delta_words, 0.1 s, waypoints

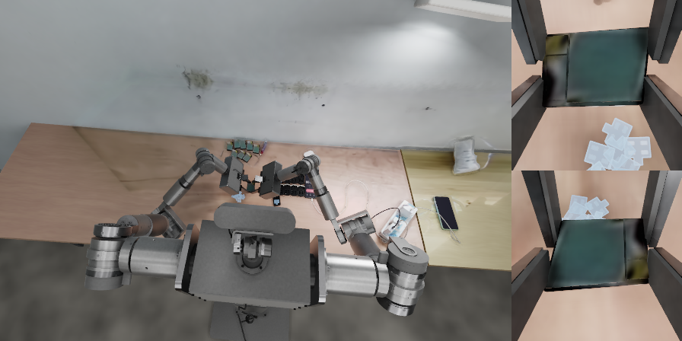R 6 1143 540, -64 76 8, 12 0 99, 48. L -25 1150 546, 57 82 -7, -12 0 -99, 46. Camera 1236, 1 88 48, 100 -1 0

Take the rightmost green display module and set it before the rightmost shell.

R right 1 tipaway 0 close 7 L ccw 1 close 11
